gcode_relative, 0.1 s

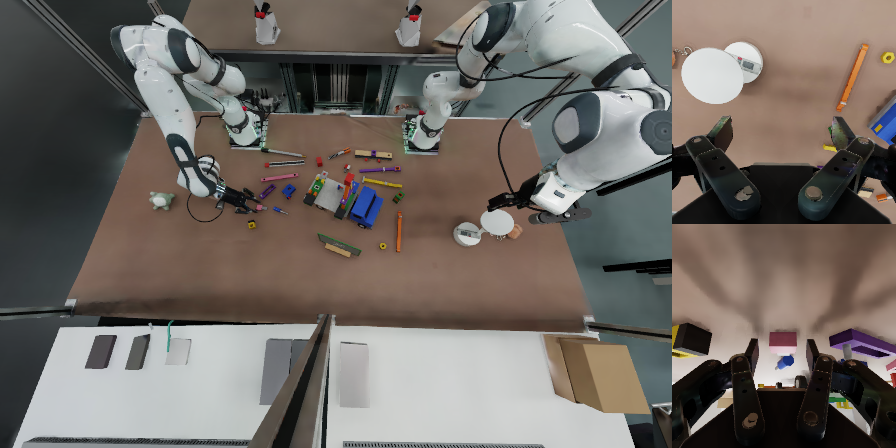R 447 -397 22, 9 70 -71, -99 12 0, 50. L 607 546 436, -4 3 -100, 12 -99 -4, 84. Camera 877 25 1053, -31 0 -95, -2 100 0

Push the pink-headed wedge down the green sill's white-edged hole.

T1 G91 G1 X0.9 Y-1.0 Z-0.1 A0.0 B0.0 C-0.4 S10.0
T2 G91 G1 X0.0 Y0.0 Z0.0 A0.0 B0.0 C0.0 S84.6
